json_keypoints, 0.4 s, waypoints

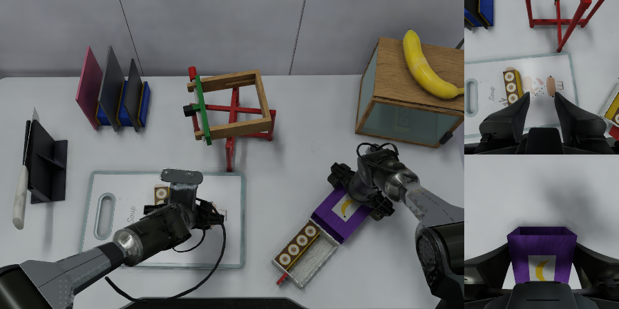R 337 -253 28, 6 -4 -100, -68 -73 -1, 90. L 283 106 99, 40 -6 -91, -11 -99 1, 45. Camera 5 4 999, 41 2 -91, 2 -100 -2
{"right": {"points": [329.5, -247.9, 147.4, 373.9, -212.5, 28.2, 299.1, -293.6, 27.2]}, "left": {"points": [234.8, 113.4, 208.7, 279.6, 74.4, 99.6, 286.9, 138.5, 98.8]}}

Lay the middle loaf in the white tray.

{"right": {"points": [329.5, -247.9, 147.4, 370.4, -216.3, 28.1, 302.6, -289.8, 27.3]}, "left": {"points": [237.3, 150.0, 210.2, 287.6, 117.9, 101.2, 286.7, 183.1, 101.0]}}
